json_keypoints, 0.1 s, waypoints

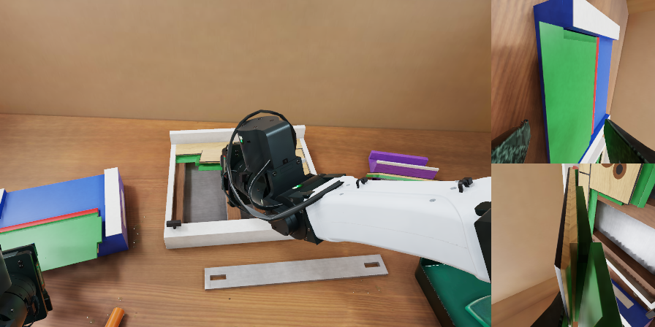R 420 45 172, 78 44 -45, -48 -5 -88, 12. L 240 359 84, 73 38 -57, 54 19 82, 62. Camera -19 8 590, 72 0 -69, 3 -100 3
{"right": {"points": [326.5, -8.1, 225.5, 427.4, 45.5, 185.5, 412.1, 44.0, 157.5]}, "left": {"points": [152.8, 312.8, 153.0, 262.3, 366.5, 118.1, 217.7, 350.8, 50.8]}}

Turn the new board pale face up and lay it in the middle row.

{"right": {"points": [303.6, -43.7, 221.7, 400.6, 11.3, 176.3, 391.1, 10.0, 158.8]}, "left": {"points": [155.7, 314.9, 150.4, 265.5, 367.4, 114.5, 220.4, 351.0, 47.4]}}
